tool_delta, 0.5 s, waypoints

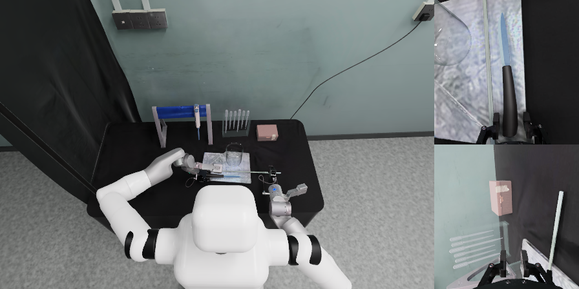R 263 1101 554, 4 40 92, -2 92 -40, 21. L -55 1191 568, 43 88 17, -8 23 -97, 36. Camera 1222, 0 84 54, 100 0 0

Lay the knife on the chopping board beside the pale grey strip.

R500500500500500500501 L492496432501500500501
